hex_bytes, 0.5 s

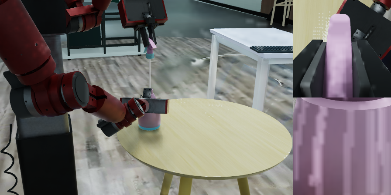R 8 461 1137, 14 34 93, 99 0 -14, 67. L 9 241 1138, 21 87 -45, -90 0 -43, 15. Camera 549, 0 36 93, 100 0 0

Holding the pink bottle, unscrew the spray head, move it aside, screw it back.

800800800800800800AAA7888048D9857808780E58
